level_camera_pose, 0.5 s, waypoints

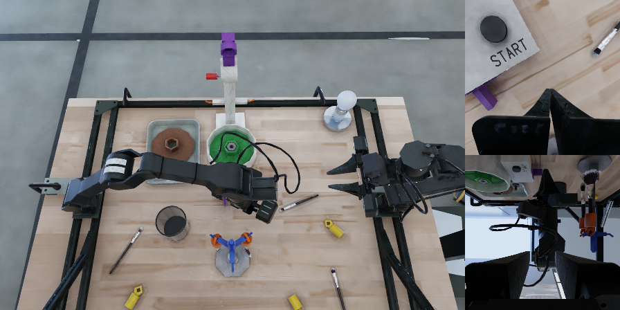R 238 763 285, -93 36 1, 0 2 -100, 30. L 40 959 279, 23 97 7, 85 -17 -49, 0. Camera 1020, -1 91 42, 100 1 0
R559691321407536501500502400030 L510740320523597507585483451000

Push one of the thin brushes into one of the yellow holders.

R559691321407536501500502400029 L517740321532594509577480440000
